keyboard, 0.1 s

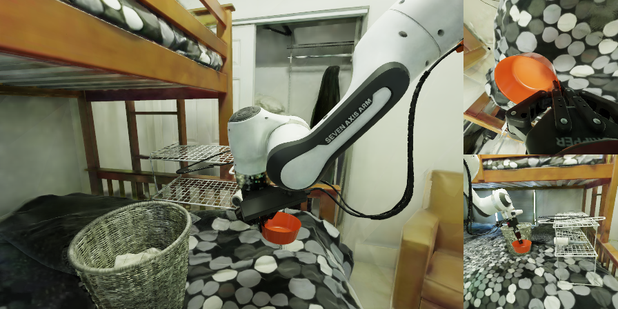R 82 332 580, 16 93 32, -96 23 -17, 5. Camera 556, 0 21 98, 100 0 0

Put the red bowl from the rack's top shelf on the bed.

> f13 x5
